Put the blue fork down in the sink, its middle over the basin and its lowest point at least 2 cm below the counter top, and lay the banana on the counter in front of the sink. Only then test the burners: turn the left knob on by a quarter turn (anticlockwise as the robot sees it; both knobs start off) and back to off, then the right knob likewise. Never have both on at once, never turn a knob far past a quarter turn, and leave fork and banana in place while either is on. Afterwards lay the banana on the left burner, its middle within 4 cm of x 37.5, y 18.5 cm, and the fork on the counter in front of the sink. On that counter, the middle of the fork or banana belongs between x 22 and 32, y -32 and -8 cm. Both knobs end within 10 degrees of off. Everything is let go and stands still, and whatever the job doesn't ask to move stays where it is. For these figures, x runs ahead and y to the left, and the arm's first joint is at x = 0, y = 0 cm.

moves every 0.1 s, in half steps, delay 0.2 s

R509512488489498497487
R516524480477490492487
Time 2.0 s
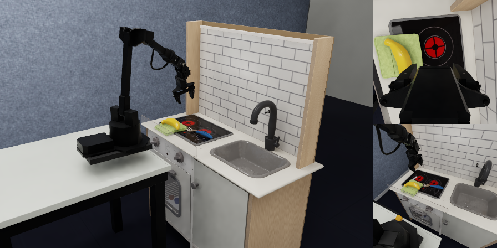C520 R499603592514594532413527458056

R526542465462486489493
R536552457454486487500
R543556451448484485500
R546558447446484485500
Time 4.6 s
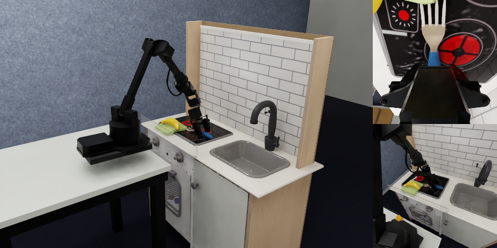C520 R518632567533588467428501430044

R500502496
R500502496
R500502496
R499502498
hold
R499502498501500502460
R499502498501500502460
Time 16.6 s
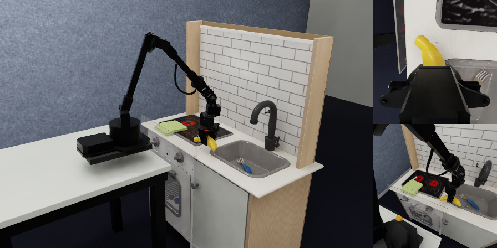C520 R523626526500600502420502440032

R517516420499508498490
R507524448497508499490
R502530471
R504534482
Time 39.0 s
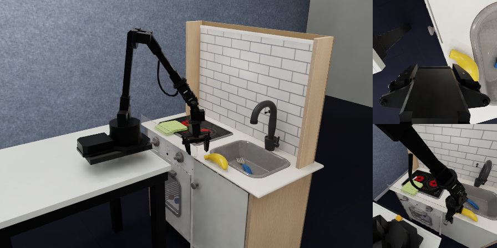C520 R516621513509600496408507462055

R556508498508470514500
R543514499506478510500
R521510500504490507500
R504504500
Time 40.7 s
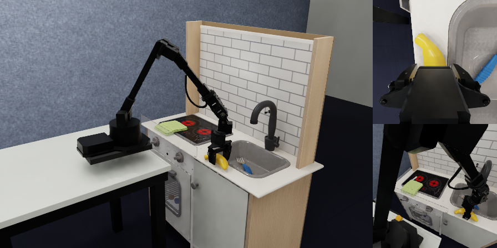C520 R527633512500600502417501444055

R497502504
R497502504
hold
R498502501500498500460
R498502501500498500460
R500500500500500500460
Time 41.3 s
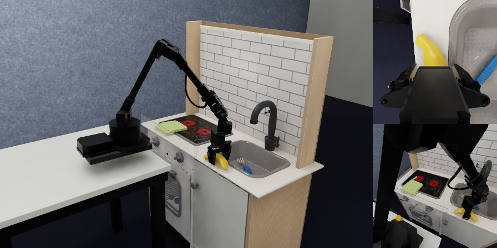C520 R527633512500600502417501444042

R500500500500500500467
R500500500500500500468
R500500500500500500468
hold
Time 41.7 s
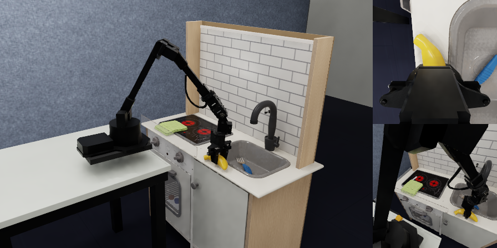C520 R527633512500600502418501443032

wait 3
R498478505
R500454512
R494456551
R492462592
R477480632499494503490
R470488652500492504490
R467492658499490503490
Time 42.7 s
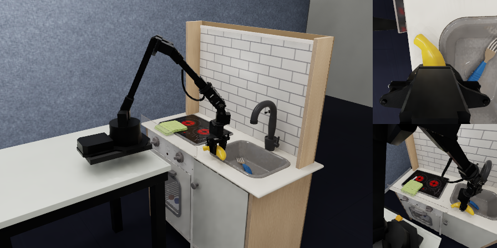C520 R525627525500600501416500445032

R466492656500492500490
R460494658501492502490
R459492660501492502490
R454498656500494500490
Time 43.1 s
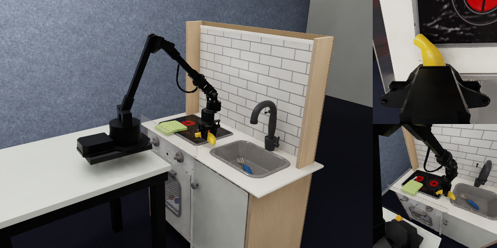C520 R518625556498600500417499444032

R450500656502492499490
R445502652502492499490
R443504649
R444506634502496499490
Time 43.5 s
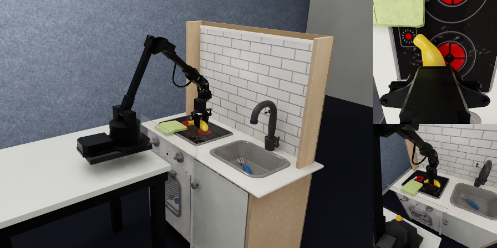C520 R512625585500600501417500444032

R446508617
R461514577
R475522546501496497490
R487530521
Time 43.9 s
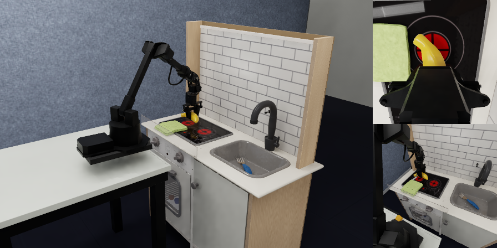C520 R505626603501600502418502442032

R494532510
R498520508
R498506505
R498502505
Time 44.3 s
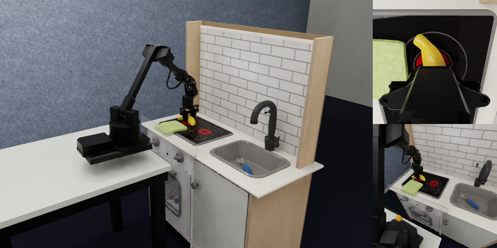C520 R503631604500600501418501442032

R498502505
R498502505
R498502505
R497502504
hold
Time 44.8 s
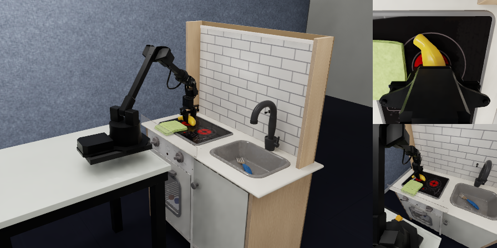C520 R503631605500600501418501443032

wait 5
R497500499498500501514
R497500499498500501512
R501474497500500500510
R507444496
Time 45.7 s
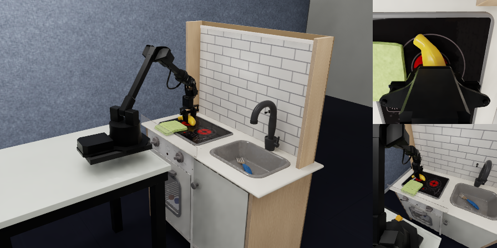C520 R502633605500600501418500442042

R527440471496506497500
R548442446493512495500
R571468410485518494500
R593488379481526495500
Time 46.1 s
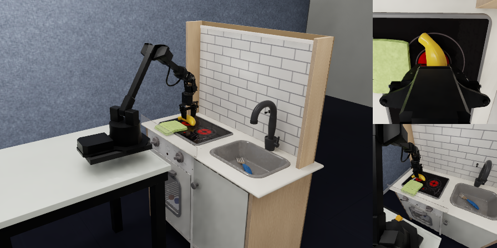C520 R506624601503600497418501443043

R601502365479530496500
R600504364480530493500
R596502364480528493500
R593500363480528493500
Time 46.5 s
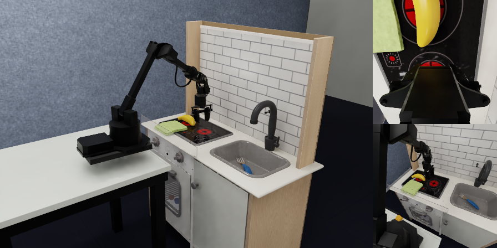C520 R521626582506599484411498454043

R589506361483528494500
R588510359482528492500
R582522356480528493500
R579530359482528492500
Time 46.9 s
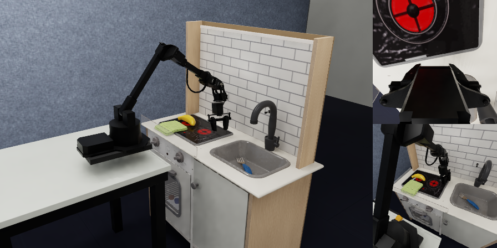C520 R537627557508595470406498467043

R569540370486526492500
R561548379486526492500
R545542404489520492500
R534534426493516495500
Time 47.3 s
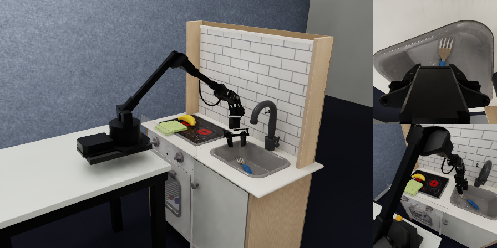C520 R551636533507590456402500483043

R518516458498510497500
R510502476499506498500
R506494485
R505494488
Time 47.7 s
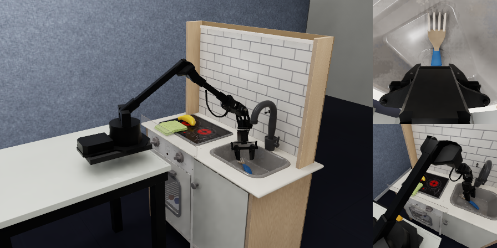C520 R553640527507589454401501487043

R505494488
R505494488
R503494489
R502496492
R503496494
hold
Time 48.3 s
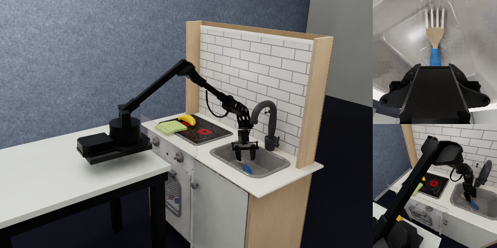C520 R554640526507589454401501487043

hold
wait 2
R502512495
R502524487
R502530483
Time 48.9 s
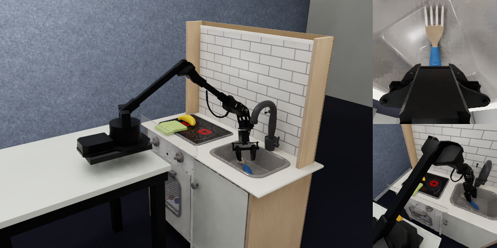C520 R554640526507588454401501488043

R498536480
R499534482
R502532483
R501522490
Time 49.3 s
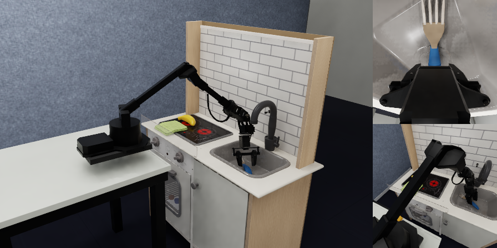C520 R554645522507588454401501488043

R500510496
R499504498
hold
hold
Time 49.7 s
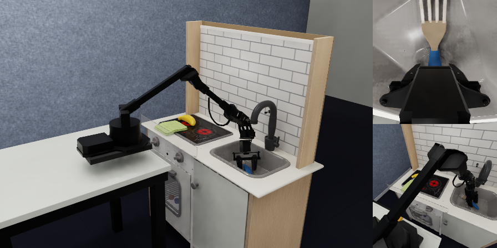C520 R555647521506588454401501488043

R500504500502500499460
R498502501502500499460
R498502501500500500471
R498502501500500500478
R500500500500500500478
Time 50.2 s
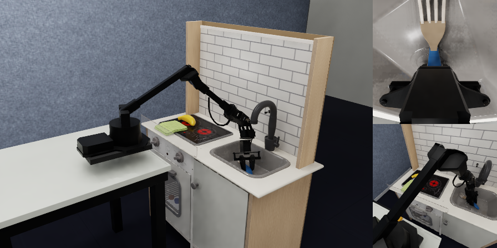C520 R555647521507589454401502488023

R501500502500500500478
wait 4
R496476497499498498490
R494452497
R479426482493482495490
R466406468488466491490
R444414449495456496490
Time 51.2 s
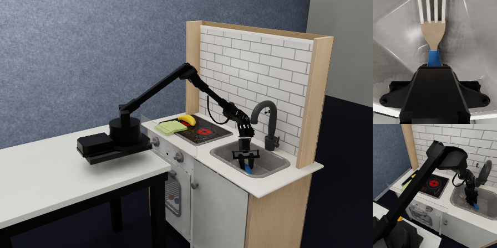C520 R553642519510587452401502483023

R429426430504450503490
R422452422505460504490
R425472427505470504490
R447498454504480503490
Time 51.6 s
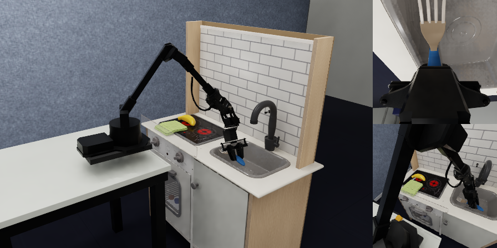C520 R540630508525587458412502452023

R470510471503490501490
R489522488
R493530495
R496520500
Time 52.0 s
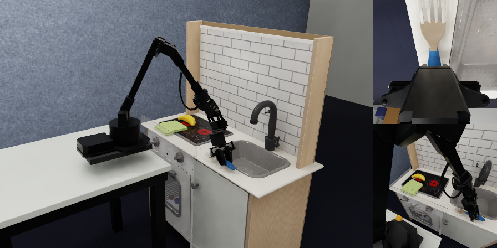C520 R533631502528588463418502442023

R496510500
hold
hold
hold
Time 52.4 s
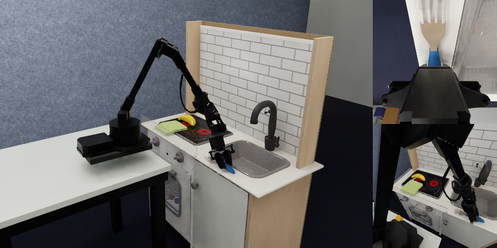C520 R532633501528589463418502442023

R500498500500500500534
R498498501500500500534
R492474511500500500527
R487452521498500501508
R482428533
R479414544
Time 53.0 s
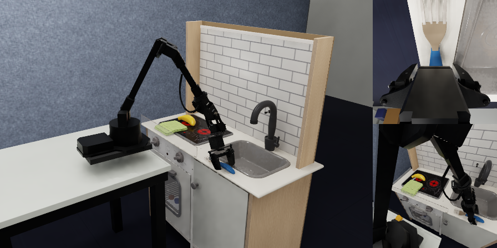C520 R531631502526589463417501445055

R480422546499494498500
R483436539499492498500
R489466525
R494486515
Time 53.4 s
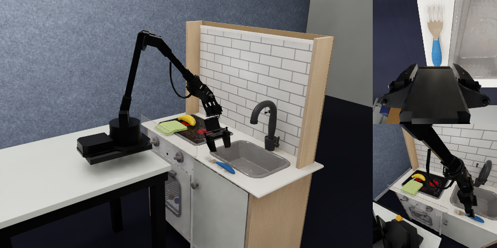C520 R527616508528588462417502444055

R496496509
R495498507
R495498507
R498498505
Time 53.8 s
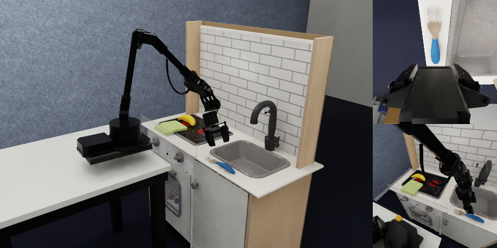C520 R527615509528588462418502443055

hold
hold
hold
hold
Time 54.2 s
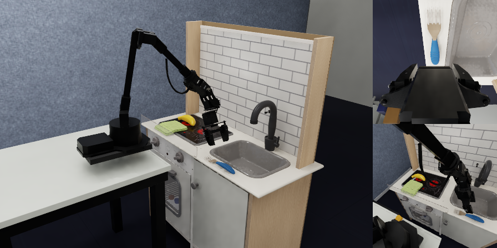C520 R527615510528588462418501442055

hold
hold
hold
hold
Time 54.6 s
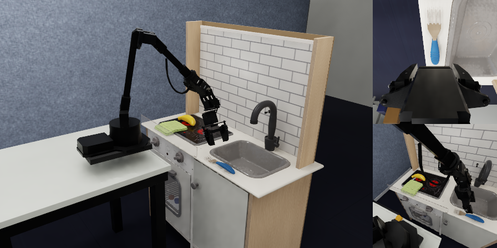C520 R527615510528588462418501442055

hold
hold
hold
hold
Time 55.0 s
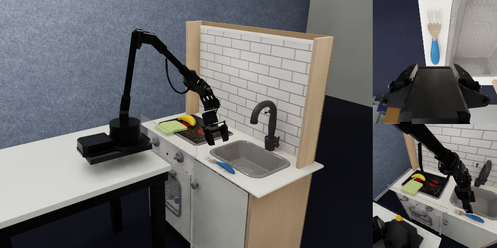C520 R526615510528588462418501442055

hold
hold
hold
hold
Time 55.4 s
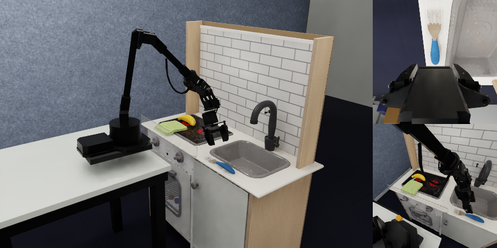C520 R526615510528588462418501442055

done
